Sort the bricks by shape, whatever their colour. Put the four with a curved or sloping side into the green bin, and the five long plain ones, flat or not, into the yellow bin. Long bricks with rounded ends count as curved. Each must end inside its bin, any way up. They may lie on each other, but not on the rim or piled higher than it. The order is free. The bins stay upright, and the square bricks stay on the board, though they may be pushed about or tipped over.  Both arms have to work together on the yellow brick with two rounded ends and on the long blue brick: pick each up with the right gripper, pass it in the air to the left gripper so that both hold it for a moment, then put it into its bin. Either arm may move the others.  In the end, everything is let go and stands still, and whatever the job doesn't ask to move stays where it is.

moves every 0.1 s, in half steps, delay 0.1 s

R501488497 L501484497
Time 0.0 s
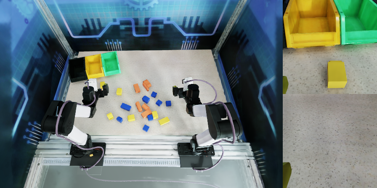C561 R562718387494546588599495510093 L424716388496538592599493507093

R501474494 L500470493
R500436486 L501424483
R498394482 L502380477503502501500
R490362471496494505500 L506354462496512505500
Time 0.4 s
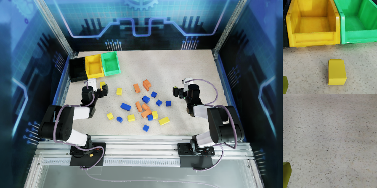C561 R563713384494547588599495510093 L423709385496538592599493507093

R483354461487488509500 L513354451484520508500
R475378437470484513500 L521382431471530514500
R467408418458480516500 L526414413459536518500
R459434402449478517500 L528438397453538519500
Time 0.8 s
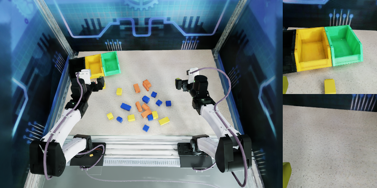C561 R560685381487546588599498515093 L426680380504536593600497497093

R455440393447478518500 L532440390456540520500
R451436386449480517500 L537436379459542518500
R445430381452480518500 L539432374462544518500
R443430375453482517500 L542430369464544519500
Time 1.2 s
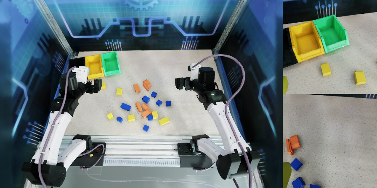C561 R554672369476561575597508525093 L430666366516552584598504479093

R446432372452484515500 L545430365466544518500
R448438371450486512500 L547432361468544517500
R452442373451490509500 L547436361467544515500
R462458388456494505500 L539448374470536513500
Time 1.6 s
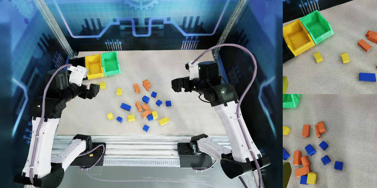C561 R543657353464570561592518534093 L437649348527559576591509460093

R478468402465502502500 L529464392472526512500
R496484428473508499500 L515488418477514508500
R507492450482510498500 L500496442483502507500
R516498473489512498500 L486504468489494505500
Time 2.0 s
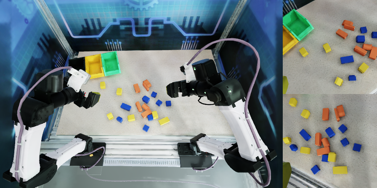C561 R537652342460577550590524536093 L443643335536567565584507446093

R515498483493512497500 L486500483493492504500
R512496489496510498500 L487498492498492504500
R512492492499508498500 L489494495499494503500
R511492495500506500500 L491492497
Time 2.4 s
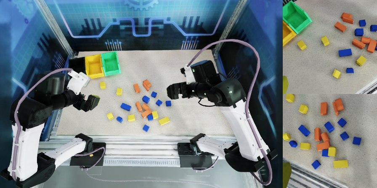C561 R538653340462579549591524533093 L442644333534570563584507446093

R509490496 L491490497
R508490494 L492490496
R508490494 L492490496
R508490494 L491488497
R508490494 L492488496
R508490494 L492488496
R508490494 L492490496
R508490494 L493490497
R508490494 L493490497
R508490494 L493490497
R508490494 L493490497
R508490494 L493490497
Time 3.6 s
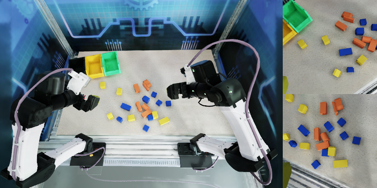C561 R538653340462579549591524533093 L442644333533570563585507447093

R507490493 L493490497
R507492496 L495492496
R505494497 L495492496
R505496497 L495494496
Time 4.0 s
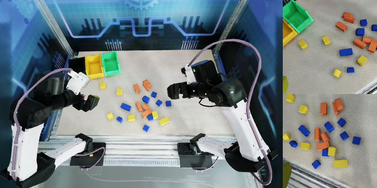C561 R538652340462578549591524533093 L442644333533570563585507447093

R505496497 L496494498
R506496498 L496492498
R506496498 L496492498
R504496499 L496494498
R504496499 L497510499499496498500
R504496499 L498526501
R504496499 L502572506481482493500
R504496499 L506606513465468487500
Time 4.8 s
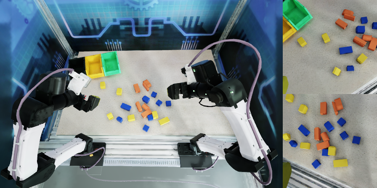C561 R539652340462579549591524533093 L442650333531574559586505449093

R504496499 L510632519449448481490
R504496499 L511642524439430480490
R503498498 L512650526436418483490
L514656529435410488495
